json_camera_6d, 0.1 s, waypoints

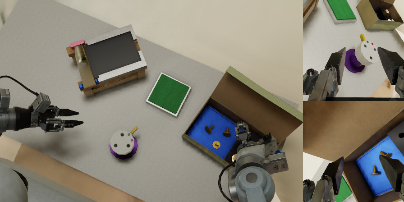R 279 84 1191, 11 -41 91, 32 88 36, 54. L -227 52 1190, 86 1 51, 42 56 -71, 46. Camera 1380, 0 -24 -97
{"right": {"position": [0.279, 0.084, 1.191], "rotation": [0.940, -0.256, -0.227, 0.325, 0.875, 0.358], "gripper": 0.054}, "left": {"position": [-0.227, 0.052, 1.190], "rotation": [0.294, -0.827, -0.479, 0.418, 0.562, -0.714], "gripper": 0.046}}

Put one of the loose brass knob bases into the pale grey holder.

{"right": {"position": [0.272, 0.098, 1.198], "rotation": [0.859, -0.475, -0.192, 0.507, 0.843, 0.181], "gripper": 0.049}, "left": {"position": [-0.227, 0.052, 1.191], "rotation": [0.294, -0.827, -0.480, 0.417, 0.563, -0.714], "gripper": 0.046}}
